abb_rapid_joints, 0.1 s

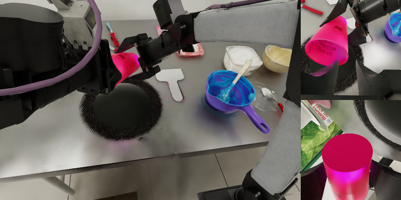R joints 21 108 79 -24 -34 83, 384 -31 149, 27 70 -66, -66 -36 -66, 72. L joints -52 77 54 2 -14 -19, 285 -3 217, 75 -56 -35, -52 -83 22, 32. Camera -15 -19 502, 59 -16 -79, -17 -98 8
T_ROB_R: MoveAbsJ [20.7,107.6,78.7,-23.9,-34.1,82.9], vmax, fine, tool0;
T_ROB_R: g_MoveTo 72.4;
T_ROB_L: MoveAbsJ [-51.8,76.9,53.6,2.2,-14.0,-18.7], vmax, fine, tool0;
T_ROB_L: g_MoveTo 32.4;

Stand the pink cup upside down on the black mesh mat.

T_ROB_R: MoveAbsJ [22.2,106.1,77.8,-21.8,-29.7,79.5], vmax, fine, tool0;
T_ROB_R: g_MoveTo 54.8;
T_ROB_L: MoveAbsJ [-50.3,70.5,53.3,-7.0,-8.3,-18.0], vmax, fine, tool0;
T_ROB_L: g_MoveTo 32.3;
